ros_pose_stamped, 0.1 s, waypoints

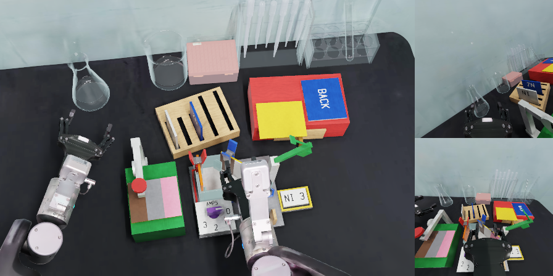R 463 -45 151, 93 9 -37, 10 -100 1, 43. L 579 251 128, 96 -26 -8, -27 -89 -36, 69. Camera 96 35 1084, 42 -2 -91, -4 -100 0
right_pose: {position: {x: 0.4630, y: -0.0451, z: 0.1511}, orientation: {x: -0.826, y: -0.044, z: -0.561, w: 0.024}}
right_gripper: {position: 0.0433}
left_pose: {position: {x: 0.5790, y: 0.2506, z: 0.1282}, orientation: {x: -0.697, y: 0.230, z: -0.678, w: 0.035}}
left_gripper: {position: 0.0694}

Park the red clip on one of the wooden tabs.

right_pose: {position: {x: 0.4652, y: 0.0272, z: 0.1474}, orientation: {x: -0.843, y: -0.047, z: -0.534, w: 0.029}}
right_gripper: {position: 0.0440}
